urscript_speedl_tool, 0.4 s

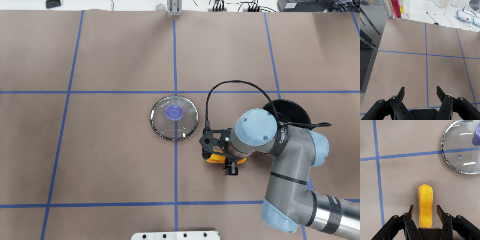R 172 761 164, 0 100 0, 7 0 100, 68. L -896 523 185, 11 95 30, 99 -13 3, 88. Camera 786, 2 93 36, 100 -3 0

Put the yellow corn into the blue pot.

speedl(in_tool([0.002, 0.000, -0.006, 0.00, 0.01, 0.00]), a=5) # right
rq_move(254) # right
speedl(in_tool([0.000, 0.000, 0.000, 0.00, 0.00, 0.00]), a=5) # left
rq_move(0) # left
